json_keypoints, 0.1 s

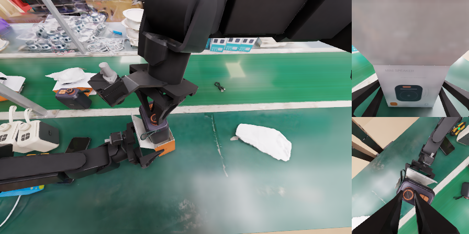R 341 66 219, -32 27 -91, 65 76 0, 25. L 349 91 64, 40 -92 0, -92 -40 1, 98. Base. Camera 220 25 425, 50 -1 -87, -1 -100 0
{"right": {"points": [379.1, 32.9, 328.0, 326.2, 48.8, 219.1, 355.3, 83.0, 219.3]}, "left": {"points": [300.7, 200.7, 64.1, 295.2, 67.2, 64.3, 402.9, 114.6, 63.1]}, "base": [0.0, 0.0, 0.000]}

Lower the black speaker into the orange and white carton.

{"right": {"points": [380.5, 33.1, 322.0, 333.4, 55.8, 213.1, 351.0, 76.5, 213.2]}, "left": {"points": [300.7, 200.7, 64.2, 296.6, 67.8, 64.4, 401.5, 113.9, 63.3]}}
